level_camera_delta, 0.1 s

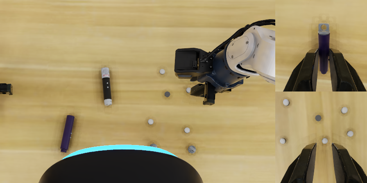R 101 810 263, -38 93 2, 8 1 100, 20. L -224 814 235, 3 99 -13, -100 2 -4, 12. Camera 842, 1 95 30, 100 -1 0

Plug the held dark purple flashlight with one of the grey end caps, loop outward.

R500500500500500500499 L498506501509504502488
